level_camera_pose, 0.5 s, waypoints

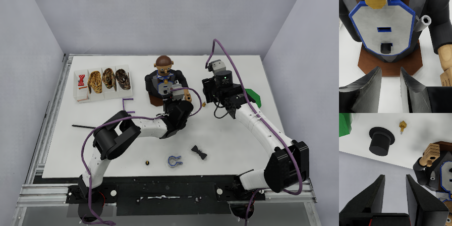R 207 774 555, -11 60 79, -95 17 -26, 37. L 19 862 579, -22 16 96, 98 0 22, 27. Camera 962, 2 87 50, 100 -3 0
R552694389489560579405517474037 L505715395478516596598500522027

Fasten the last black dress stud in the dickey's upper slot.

R552693389489560579405517474037 L503714394478516596597501522028
